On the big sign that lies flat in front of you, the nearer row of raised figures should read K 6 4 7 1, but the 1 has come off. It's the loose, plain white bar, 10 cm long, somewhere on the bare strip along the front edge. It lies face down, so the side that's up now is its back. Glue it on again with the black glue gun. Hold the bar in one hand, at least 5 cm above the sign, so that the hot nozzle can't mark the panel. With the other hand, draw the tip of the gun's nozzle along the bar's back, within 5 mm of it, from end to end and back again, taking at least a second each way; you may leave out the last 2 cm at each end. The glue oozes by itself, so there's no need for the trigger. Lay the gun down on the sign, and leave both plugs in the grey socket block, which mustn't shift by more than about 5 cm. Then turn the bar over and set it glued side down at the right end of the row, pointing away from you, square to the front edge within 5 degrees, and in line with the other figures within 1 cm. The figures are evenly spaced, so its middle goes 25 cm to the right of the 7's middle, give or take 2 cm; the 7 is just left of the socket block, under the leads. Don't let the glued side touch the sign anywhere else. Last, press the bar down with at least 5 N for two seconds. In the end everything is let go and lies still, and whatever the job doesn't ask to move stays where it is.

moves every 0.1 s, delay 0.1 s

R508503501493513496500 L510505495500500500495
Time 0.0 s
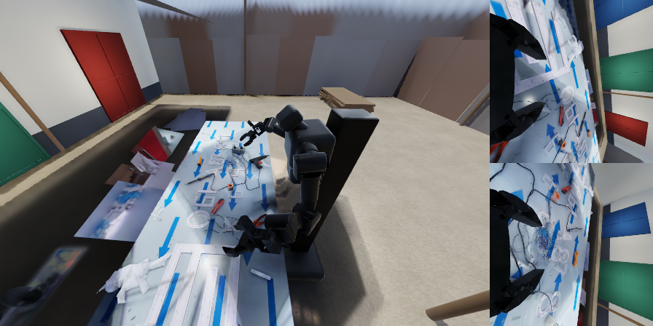C538 R488689561423557472467503594103e613664543 L478688344426558535543500590103e581683376

R516507502486525492500 L519511489500499500495
R517504500484529493500 L526516485501498500491
R516501501485529493500 L526516485501498500493e534494496
R515501500484529494495 L526516485500498500491e538492492
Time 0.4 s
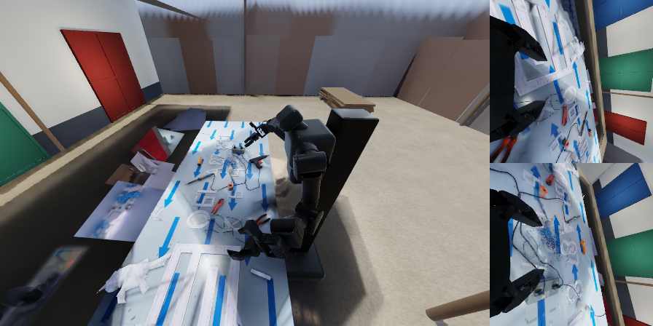C538 R496694562424564488504523597103e610671534 L484691341425556535542500591097e586682377

R512499501484530495495 L530518483499498498494
R524506508482535490494 L528517484500498498492
R532508507478542487500 L526516486500498499494e528491497
R539507507474548485500e534490489 L526516486500498500491e531488494
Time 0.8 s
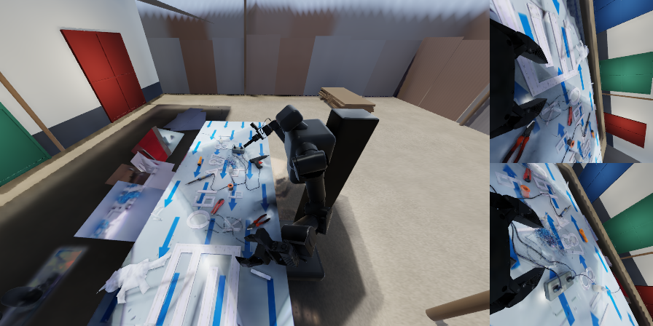C538 R497695561425566499529534590098e606675529 L494697335424556533540500592088e597680376

R547509507469554483500e542487486 L530518484500499498494
R558520505463557479500e542487482 L528517484500499499491
R565530501459558476500e534491478 L526515485500498500494
R564536494459554475495e522496476 L526515486501498500491e525487495
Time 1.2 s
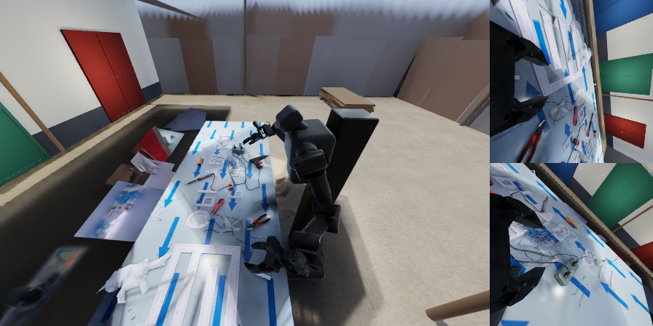C538 R501692566431571517564547561097e612674525 L504702329423556532539501592079e606676375

R555532487463547478495e509502478 L526515486501498500494e527484491
R538522486472538485494 L530518485500499497492
R521511492481530491500 L527516486500499499494
R521509497484527490500e529454565 L524513486500499500492
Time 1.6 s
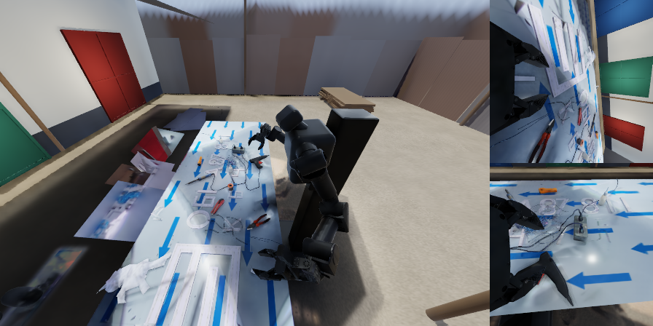C538 R519702565462591514591540488091e618671523 L514708324422555531538500593070e614672374

R524511497483529488500e518445577 L523514487500498500494e517487493
R526513497482531488500e503444575 L521513488500498500492e518485490
R527513497482533487500e490450566 L523516490500500497494
R530515499483533487494e485463549 L517515491500500499493
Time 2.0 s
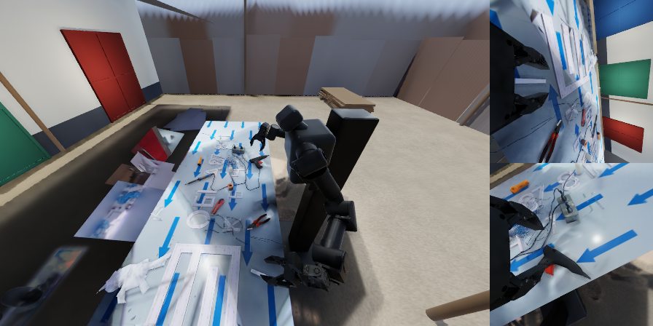C538 R526705565476597504582522447090e623655545 L522713319421554530536501593061e619668372

R528515500484530488494e485477531 L514513492500500500495
R524522503491516493492 L513513492501499500494e509490490
R521528503497507497495 L511512492500499500495e510488487
R516519500498503498500e512497493 L510511497
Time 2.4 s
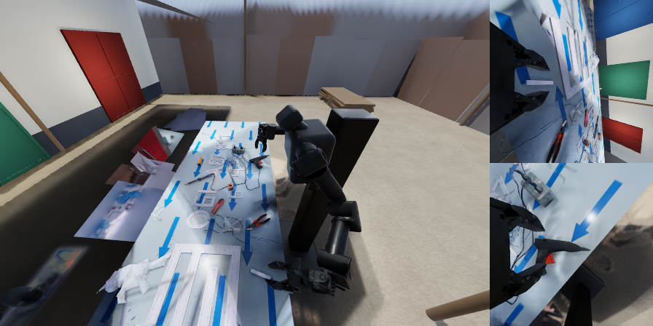C538 R536713565488599492561501421083e620647556 L527718316421553529535501594054e620666370

R507507499e505494501 L504504500
R501500503
R500500500
hold
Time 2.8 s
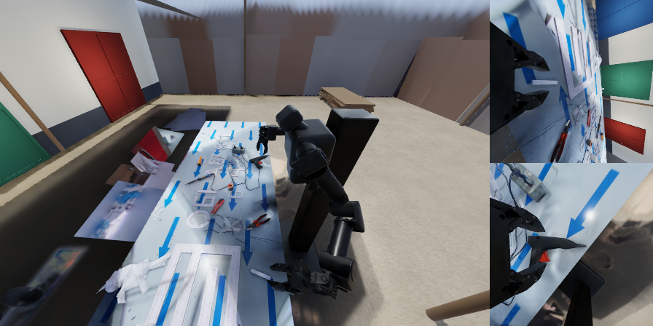C538 R539716565489599491560499420081e622647554 L529720315421555529535500594052e622665369

R500516502 L499513502500500500489
R498531504 L499525504500500500489
R499538503500501500494 L498528505501500500485
R498537503500500500494e495504501 L497523504501499500490e497499492
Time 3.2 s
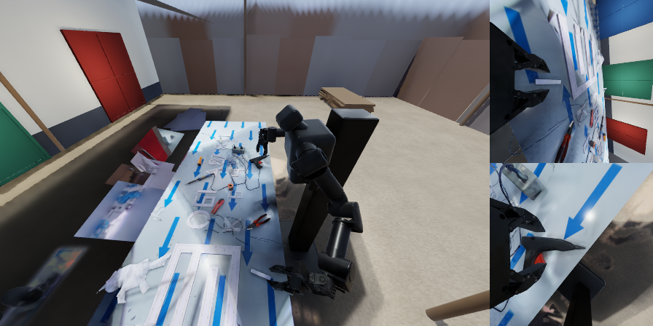C538 R539724566489599492560500420081e622649553 L529726316422555529535501594043e621666369

R498528500499500500493e495500504 L497516502501499500491e501495490
R499518501500500499495 L502512502500501499495
R499509499500500500460 L502506500500501499465
R499503499500500500460 L500502500500500500467
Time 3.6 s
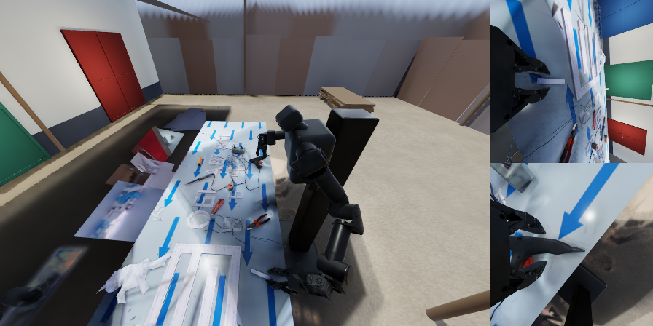C538 R538734567489599492560500420069e620650553 L528732317421555529535500594028e620665366

R499501500500500500460 L499500500500500500478
R499501500500500500460 L499500500500500500486
R499500500500500500460 L499500500500500500486
R500500500500500500460 L499500500500500500486
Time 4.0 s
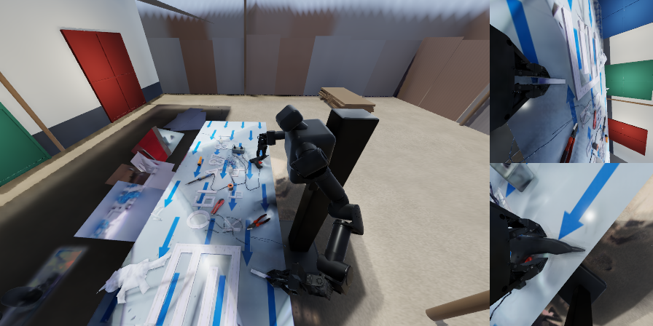C538 R538734567489599492560500420055e620650553 L528732317422555529535501594015e620665366

hold
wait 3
R498486499 L499481502
R497471498 L497461504
R493461499501498501490 L498450505
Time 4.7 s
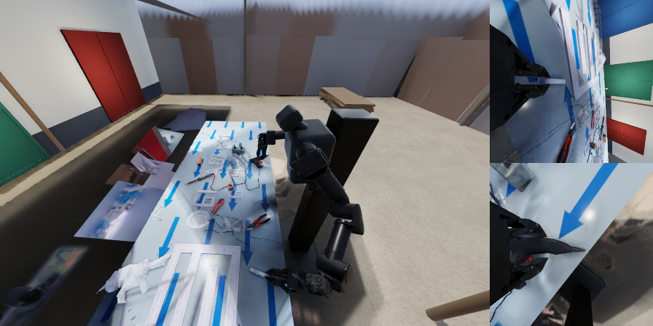C538 R538731566490599491559499419055e620649554 L527727318421555529535500594015e622664367

R493460498501497501490 L499451508499501501490e526475498
R491463494501490502490e500475517 L496455522497504505490e525476502
R489467491502484503490e502471517 L495462535495508507490
R491476490503480503490 L490474551493511512490
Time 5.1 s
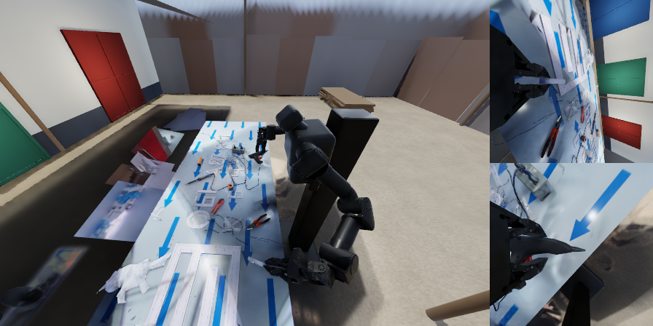C538 R535716564489599490567500426055e620643559 L524707324420551531538505592015e630657369

R491485487503478503490 L486485561492513515490e509497520
R492490486503477502490 L484493567493513516490e505500516
R491490487503477503490 L487496569492515516490
R491490487502478503490 L485496569493515517490
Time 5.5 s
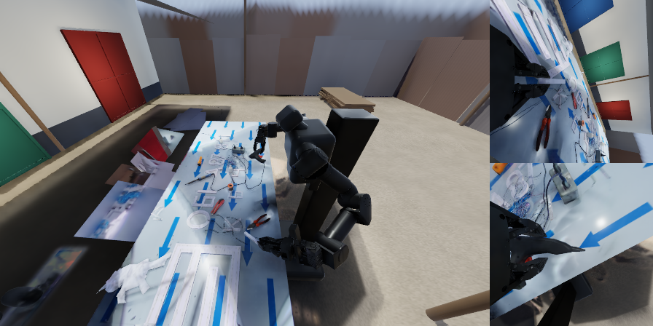C538 R531710558487599490587506451055e621636562 L517700349417537541552527581015e633657376

R491490487502478503490e498482509 L482495566493514518490e491511507
R491491487502477503490e496481510 L481494566493513518490e490510500
R493491489503477502490 L484496568493515517490
R494493489503478502490 L482493568492515518490
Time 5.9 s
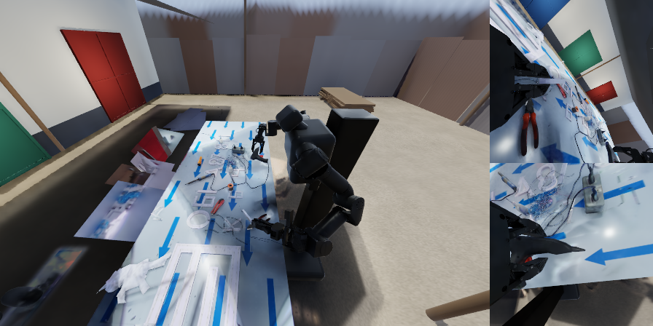C538 R527707552486598488598512482055e620630565 L511698377420523555558550564015e629662379

R493493488503478503490 L480492566492514518490e478519499
R494495488502478503490 L480491566493514518490e476518495
R495495489503478503490 L483493567492516517490
R496496489503478503490 L481491566493515518490
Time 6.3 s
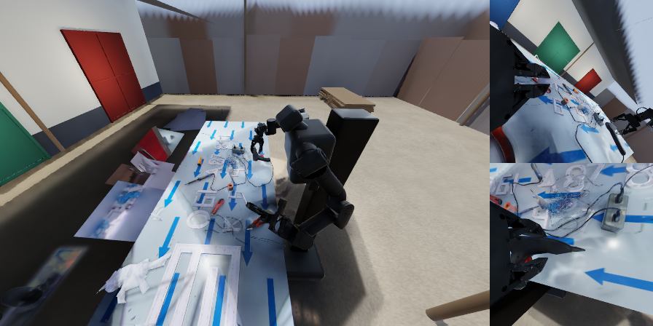C538 R524704547486598487598516515055e618626567 L504696405429512569554572543015e619670380

R496497487502478502490e489487509 L479489565493514519490e463521502
R497499488502478502490e488487509 L479489566493514519490e462519499
R499499488503478503490 L482490567492516519490
R500500488503478503490 L481489567492515519490
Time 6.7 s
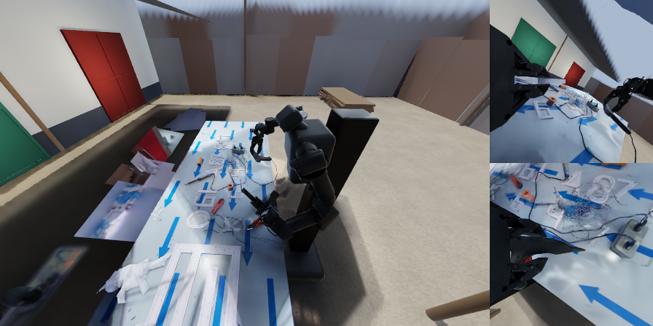C538 R522703542486598486586519547055e613623571 L497695432443505582541589522015e605678382

R500500487502478502490 L478487566493514519490e451514505
R499500488502478502490 L479486567493515519490e449511499
R499500488502478503490 L482489566491516519490
R499501487502478503490 L482488567492516519490
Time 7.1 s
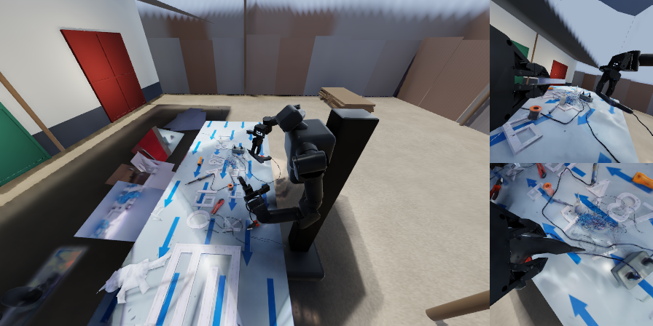C538 R522704536487598484566520572055e608620573 L490693460461505592519598503015e585683385

R499501487503478503490 L480486568493515518490e437499505
R499500487503477503490 L480485568493515518490e434493500
R499499487502477503490 L484491567491516519490
R497499487502478503490 L483491564492514517490
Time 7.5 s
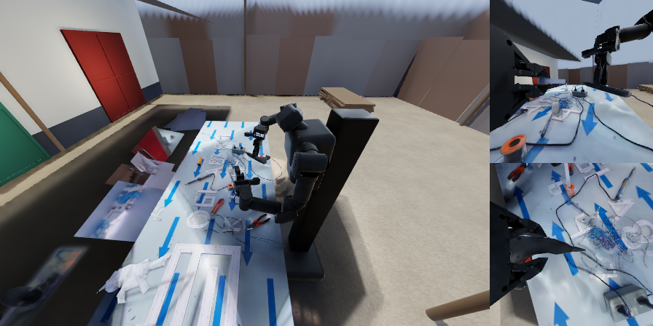C538 R523704531488598484538520591055e601618576 L483690487480509597493599489015e561682388

R497499487502478503490 L482488563494512514490e437476517
R490496487502483502490 L485489556498507508490e451477516
R483494488502488502490 L487496547498503504490
R479493490501493501490 L495499527
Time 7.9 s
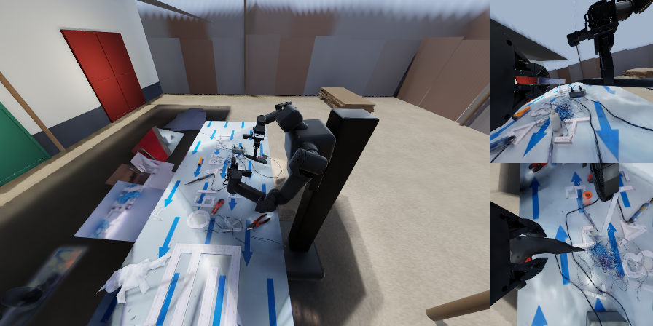C538 R520704525490598483511518598055e591615578 L476688511490513599476596484015e540675394

R479493494 L500495511
R486496497 Le492496491
R494498499 Le493497491
L501505498
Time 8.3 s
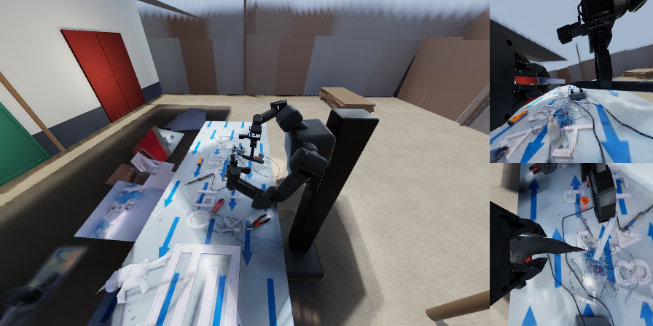C538 R514702523490598484507517598055e582612579 L475687516490513599475596485015e536673397

L500502499
L501500501
hold
hold
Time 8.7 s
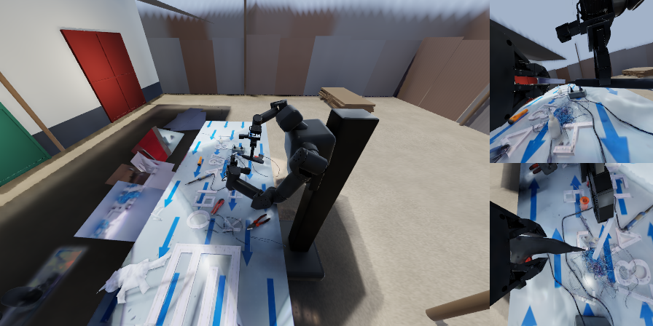C538 R514702523490598484507517598055e582612579 L475687515491513599475596485015e536672396

hold
hold
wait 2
R496499503
R492499507
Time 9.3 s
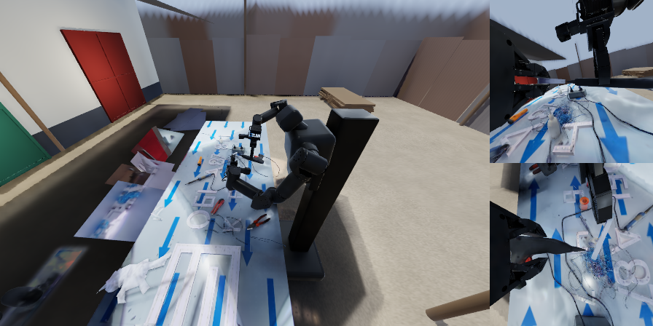C538 R513702523490598483507517598055e582612579 L475688515491514599475596485015e536672396

R492499508
R494499506
R496499500
R496498495
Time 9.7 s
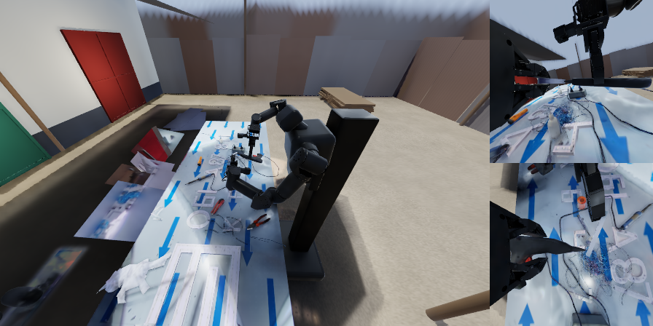C538 R511701525490598483507517598055e580612579 L475688515491514599475596485015e536672396

R496498492
R496498490
R497498490
R497498491
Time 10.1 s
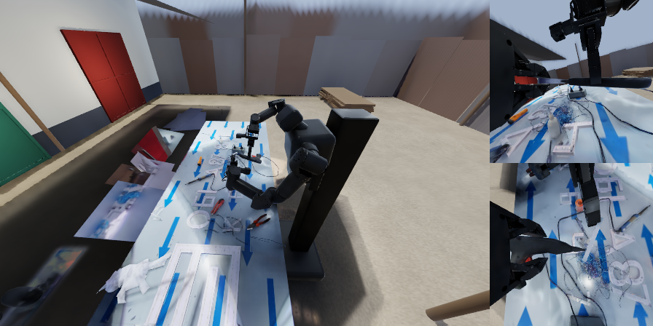C538 R508700522490598483508517598055e577610579 L475688515491514599475596485015e536672396

R497498491
R497498490
R497498490
R497498490
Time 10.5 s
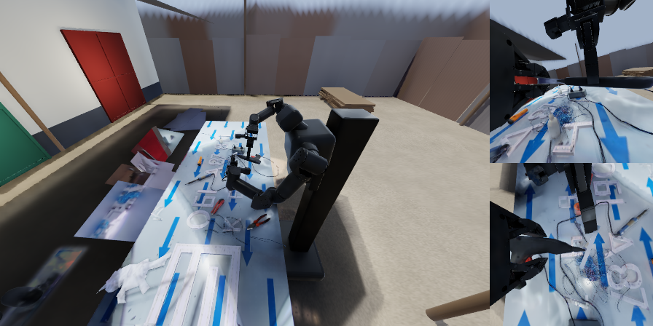C538 R506699518490598483508517598055e573609578 L475688515491514599475596485015e536672396

R497498491
R497498491
R496498491
R496498490
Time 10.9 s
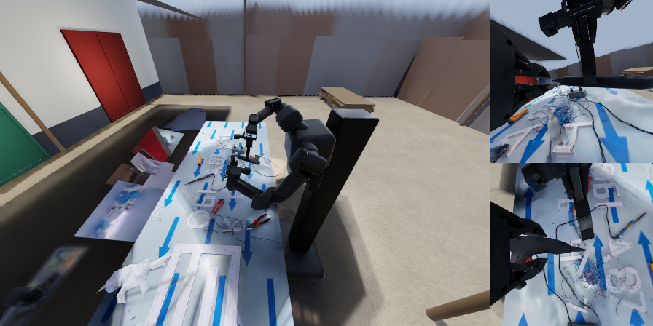C538 R504698515490598483508517598055e569608578 L475688515491514599475596485015e536672396

R497498490
R498499491
R498499492
R498499492
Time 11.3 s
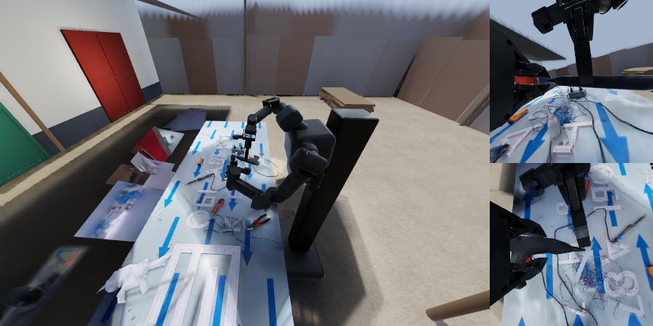C538 R502697511490598483508517598055e565606577 L475688515491514599475596485015e536672396

R499500494
R501500497
R503502502
R505503506
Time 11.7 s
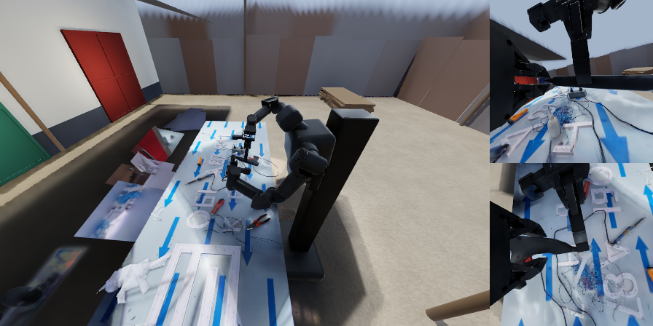C538 R502696509490598483507517598055e563606577 L475688515491514599475596485015e536672396

R506504509
R507504509
R506504510
R506504510
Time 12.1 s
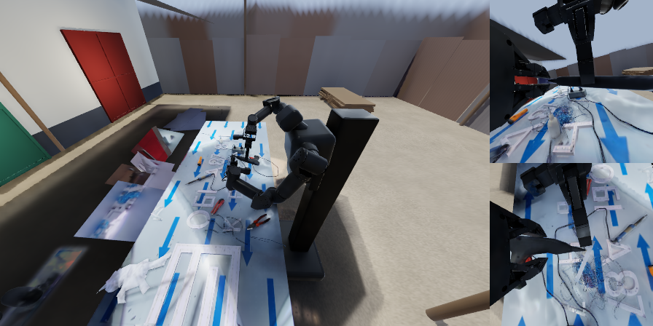C538 R503697512490598483507517598055e566607577 L475688515491514599475596485015e536672396

R506504511
R506504511
R505503511
R505503510
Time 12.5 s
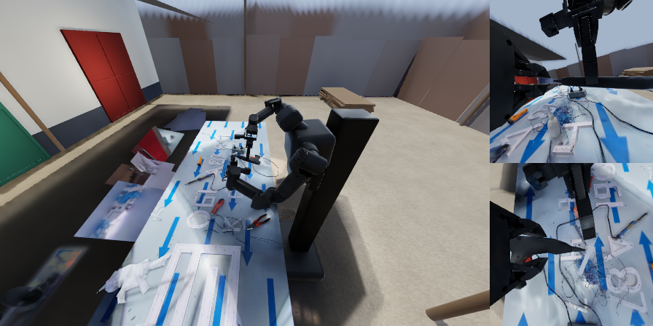C538 R506698516490598483507517598055e570608578 L475688515491514599475596485015e536672396

R505504510
R506504511
R506504511
R506503511
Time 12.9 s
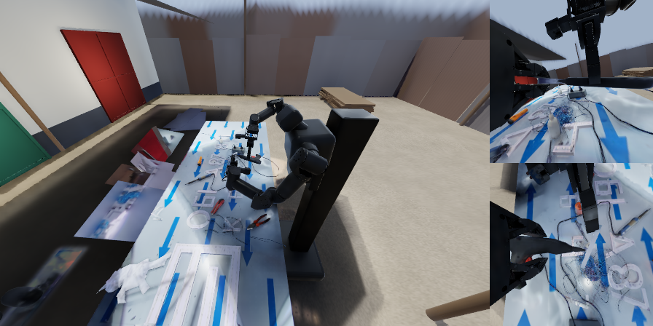C538 R508699520490598483507517598055e574610579 L475688515491514599475596485015e536672396

R506503510
R505504510
R504503510
R504503510
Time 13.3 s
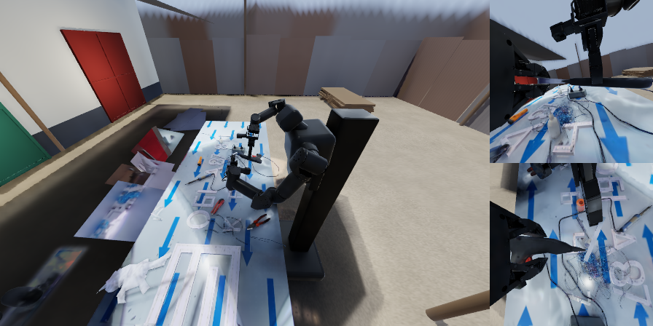C538 R510701523490598483507517598055e578611579 L475688515491514599475596485015e536672396

R502502506
R501501502
hold
hold
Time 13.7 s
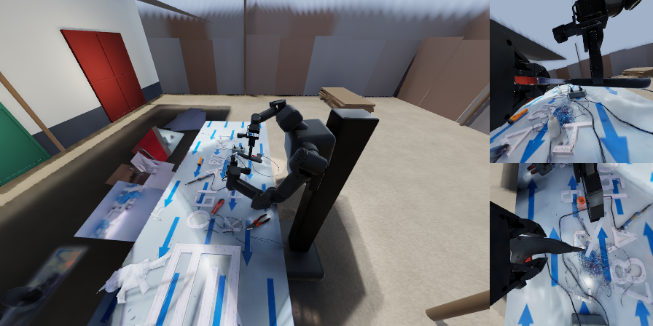C538 R510701525490598483507517598055e580612579 L475688515491514599475596485015e536672396

R516504503500501500490
R531508506500502500490
R530508513498514498490
R520506521497526496490 Le491495488
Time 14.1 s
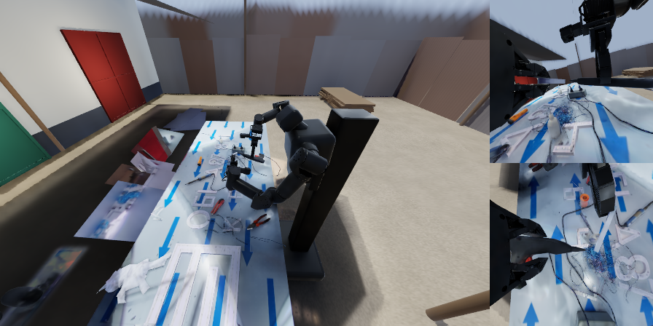C538 R517703528489598484512517598055e589615578 L475688515491514599475596485015e535672395

R512504526497531495490 L501499501498501510490e489494482
R509502526497531495490 L503503501494502521490
R507502527497532496490 L504494504497502522490
R508503526497532496490 L505494505497502522490
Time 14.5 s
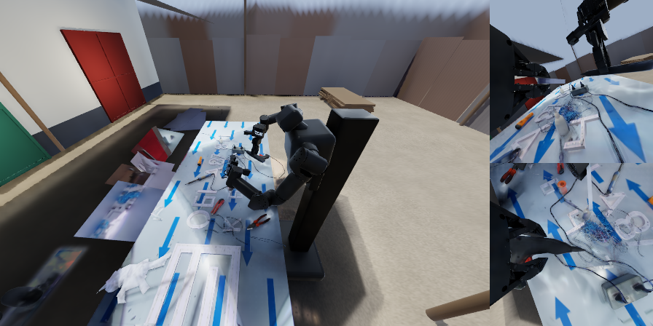C538 R521704538488598485554519582055e604619575 L475688516489516598458588481015e533671391

R509503525497531495490 L505495504497502522490e492493483
R509503525497530495490 L507494505497503522490e490492483
R510505525497531496490 L506497503495503523490
R511506524497531496490 L506495504497502522490
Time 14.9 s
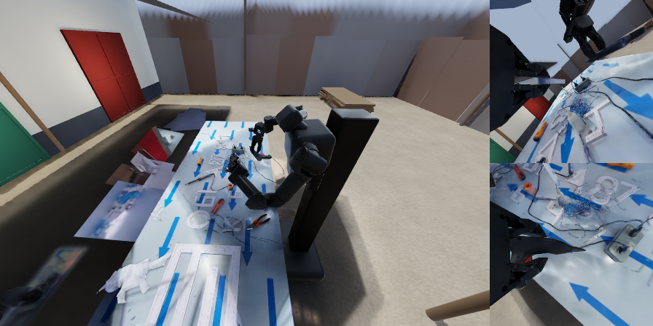C538 R524705550487598487586518548055e614622570 L475686517486518597430568477015e531669386

R513508523496531496490 L507494505498503521490
R512510523496531496490 L509497505497503521490
R514512523497530495490 L507495505497502522490
R515513523497530496490 L508496505497503522490e491491490
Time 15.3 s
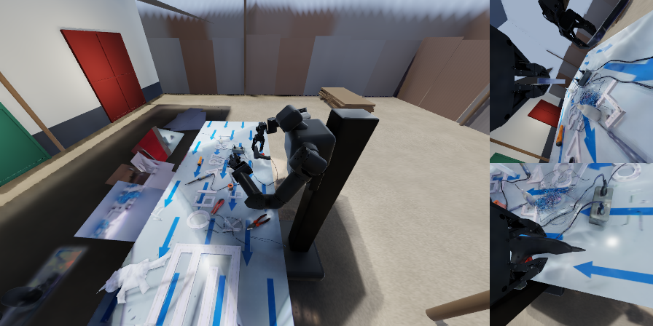C538 R528708561487599488599513502055e621626566 L476685519482518597411539476015e530668383

R515514522497531496490 L508496504497503521490e489490490
R515514522497531496490 L507497503496503522490
R515514522497530496490 L508497504496503521490
R515515524497531496490 L509497505497503521490
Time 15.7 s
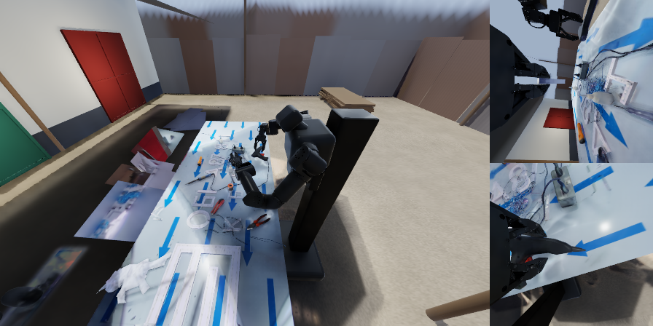C538 R535714571488599490590506458055e624630562 L477683520478517596403505477015e527665380

R513522521497528496490e496525491 L509497504497503521490
R510529518497524497490e494529490 L509499504496503521490
R504536508497513499490 L509498504497503521490
R500539502499504500490 L509497504497503521490
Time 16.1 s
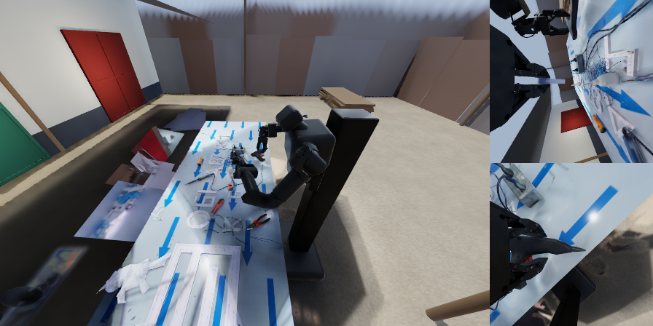C538 R540724580490599491569500428055e623639559 L478682522474515595406471479015e525663380

R501529498 L509500502498502511490
R501518498e497516492 L508501501
R499508499500499500520e499512492 L506502500e495494498
R499503498499500500520 L506503500e495494498
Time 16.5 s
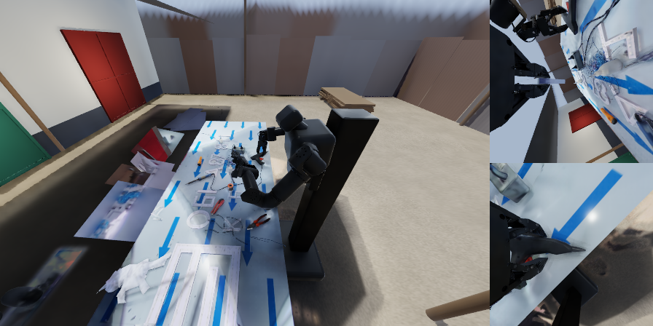C538 R540734580490599491568500426056e621644557 L479681523473514595412457481015e524662380

R500500499500500500517 L505502500
R501501500500500500507 L505503500
L504503500
L502502500
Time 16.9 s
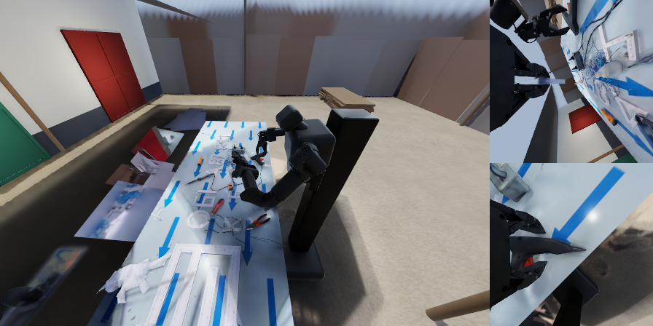C538 R540734580490599490568500426074e621645557 L479681523474514596411458482015e523661379

hold
hold
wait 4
R502481501
R503461502
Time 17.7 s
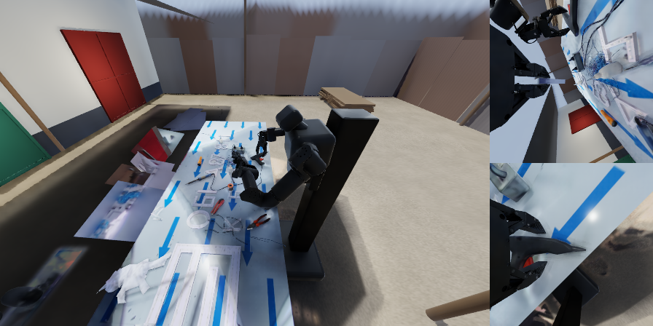C538 R540733580490599490568499426074e621645557 L480682523474514596411458482015e523661379

R496449501501498502500
R493448498501496502500
R477453488502488505496
R462457480503481509500
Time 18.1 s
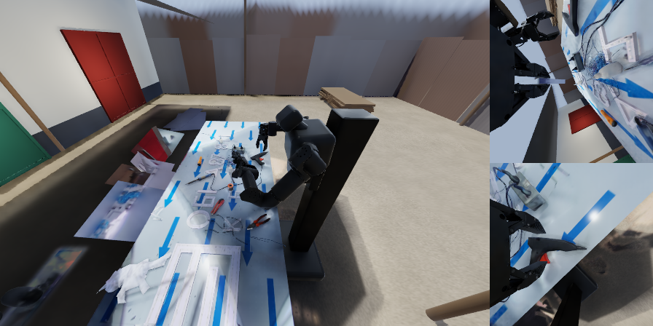C538 R538714579488599490571501430074e623640558 L480682523474514596411458482015e523661379

R454461472503477510492
R451464471503476511494e482489517
R449465469503476511491e478489519
R451465471504476510494
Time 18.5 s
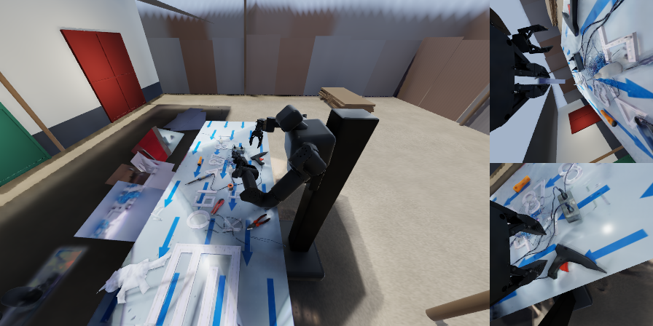C538 R520699568478597488589515456066e618636563 L480682523474514596411458482015e523661379

R449464470503475511492
R449464470503476511494
R450465472503477511491
R450465471503476511494
